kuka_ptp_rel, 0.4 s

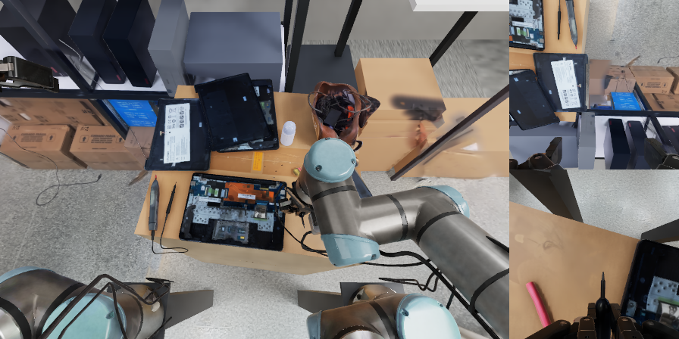R joints 101 -108 144 -126 -90 3, 256 -122 80, 0 -1 -100, -14 99 -1, 19. L joints 73 -127 112 -103 -81 -16, 375 372 420, 48 2 -88, -1 100 2, 88. Camera 76 0 759, 40 0 -92, 0 -100 0

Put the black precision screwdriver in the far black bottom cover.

R: PTP_REL {A1 0.00, A2 -0.03, A3 -0.03, A4 0.06, A5 0.00, A6 0.00}
R: GRIP(0.0)
